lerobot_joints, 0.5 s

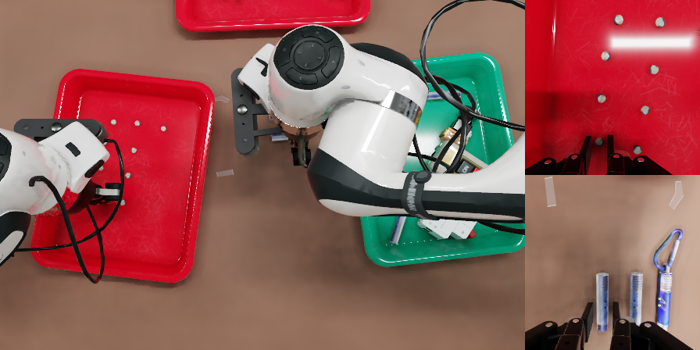R joints 7 55 44 -92 -47 128 -24, 494 -62 18, 0 0 -100, 100 6 0, 24. L joints -15 20 -15 -142 13 160 -40, 393 273 18, 0 0 -100, -2 -100 0, 21. Camera 307 -18 865, 14 2 -99, -2 -100 -2
{"right_j1.pos": 6.7, "right_j2.pos": 55.3, "right_j3.pos": 43.9, "right_j4.pos": -92.1, "right_j5.pos": -47.1, "right_j6.pos": 127.6, "right_j7.pos": -24.5, "right_grip.pos": 27, "left_j1.pos": -14.6, "left_j2.pos": 19.5, "left_j3.pos": -15.0, "left_j4.pos": -142.3, "left_j5.pos": 12.7, "left_j6.pos": 159.9, "left_j7.pos": -40.4, "left_grip.pos": 23}

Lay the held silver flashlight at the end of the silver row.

{"right_j1.pos": 5.9, "right_j2.pos": 53.5, "right_j3.pos": 44.8, "right_j4.pos": -92.9, "right_j5.pos": -46.0, "right_j6.pos": 126.2, "right_j7.pos": -24.5, "right_grip.pos": 27, "left_j1.pos": -14.6, "left_j2.pos": 19.6, "left_j3.pos": -15.0, "left_j4.pos": -142.2, "left_j5.pos": 12.7, "left_j6.pos": 159.7, "left_j7.pos": -40.4, "left_grip.pos": 23}
